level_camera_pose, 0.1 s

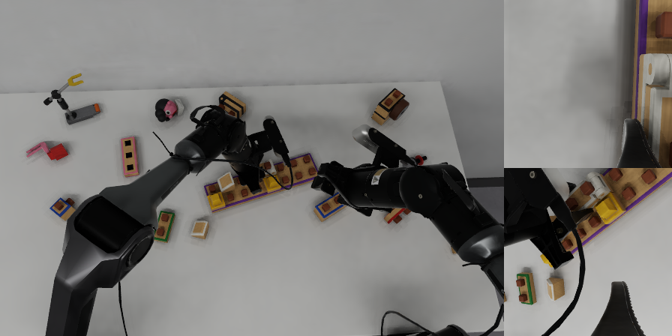R 142 666 275, -42 85 32, 82 50 -26, 52. L 9 812 377, 25 96 9, 32 0 -95, 36. Camera 853, 0 90 43, 100 -1 0
R535666319458585532582550474052 L502703344525596509532500405036

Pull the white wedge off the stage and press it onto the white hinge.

R531667323456586525577551460059 L499694344524597510533502406035
